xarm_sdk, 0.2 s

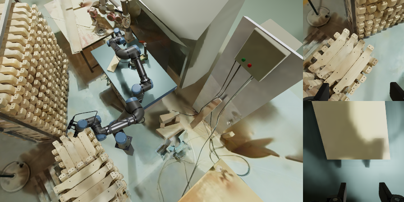R 406 -986 166, -4 -13 -99, 96 -28 0, 50. L 370 357 544, 49 3 -87, -1 -100 -4, 88. Camera -404 615 2233, 10 -39 -92, -97 -24 0
right.set_servo_cartesian([405.6, -985.6, 166.5, -179.8, 8.1, 73.8])
right.set_gripper_position(489)
left.set_servo_cartesian([370.1, 356.5, 544.2, -177.2, -29.1, -1.7])
left.set_gripper_position(850)

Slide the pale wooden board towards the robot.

right.set_servo_cartesian([406.6, -983.4, 150.0, -179.7, 8.0, 73.9])
right.set_gripper_position(488)
